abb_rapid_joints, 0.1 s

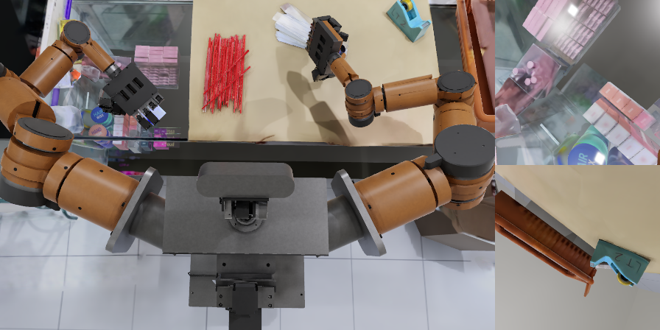R joints 152 -56 0 103 -8 -70 -155, 544 -324 76, 24 -83 -50, -97 -18 -18, 28, tips -97 -78 145, -96 -114 149, -63 -118 143, -38 -90 41, -19 -109 34. L joints -117 -35 -58 75 -128 -99 -69, 309 400 27, 9 34 -94, -8 -94 -34, 69, tips -95 70 152, -114 138 150, -89 154 143, -36 90 43, -19 109 34. Camera -146 -6 1270, 22 1 -98, 1 -100 0
T_ROB_R: MoveAbsJ [151.6,-56.2,-0.5,103.3,-7.9,-69.6,-154.9], vmax, fine, tool0;
T_ROB_R: g_MoveTo 27.6;
T_ROB_R: Set_thumb [-97.1,-77.6,145.4];
T_ROB_R: Set_index [-95.6,-114.0,149.0];
T_ROB_R: Set_middle [-62.8,-118.3,142.6];
T_ROB_R: Set_ring [-37.8,-90.1,40.7];
T_ROB_R: Set_little [-18.9,-109.0,34.5];
T_ROB_L: MoveAbsJ [-116.9,-34.8,-58.4,74.7,-127.9,-99.4,-68.8], vmax, fine, tool0;
T_ROB_L: g_MoveTo 68.9;
T_ROB_L: Set_thumb [-94.8,69.9,152.3];
T_ROB_L: Set_index [-114.2,137.8,150.4];
T_ROB_L: Set_middle [-89.2,153.5,143.5];
T_ROB_L: Set_ring [-36.4,90.1,43.4];
T_ROB_L: Set_little [-18.6,109.0,34.4];

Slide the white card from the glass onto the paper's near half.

T_ROB_R: g_MoveTo 26.2;
T_ROB_R: Set_thumb [-96.3,-77.5,145.3];
T_ROB_R: Set_index [-95.5,-114.0,149.5];
T_ROB_R: Set_middle [-62.7,-118.1,142.6];
T_ROB_R: Set_ring [-38.0,-90.3,40.3];
T_ROB_R: Set_little [-19.1,-109.3,34.6];
T_ROB_L: MoveAbsJ [-116.9,-34.9,-58.4,75.1,-127.9,-99.1,-68.9], vmax, fine, tool0;
T_ROB_L: g_MoveTo 69.7;
T_ROB_L: Set_thumb [-94.7,70.1,152.2];
T_ROB_L: Set_index [-114.1,137.6,150.3];
T_ROB_L: Set_middle [-88.9,153.1,143.2];
T_ROB_L: Set_ring [-36.7,90.4,43.1];
T_ROB_L: Set_little [-18.8,109.3,34.2];
